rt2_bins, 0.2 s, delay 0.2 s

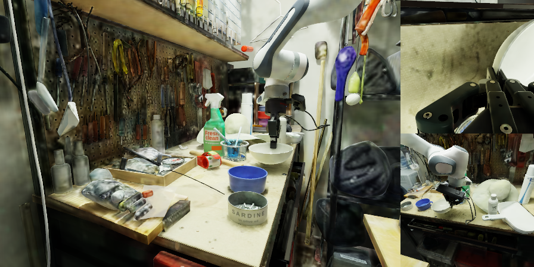R 424 -335 69, -3 33 -95, 4 95 32, 5. Camera 316 479 253, 44 -88 -17, -90 -44 -2

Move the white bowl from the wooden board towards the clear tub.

0 128 128 124 129 129 127 255
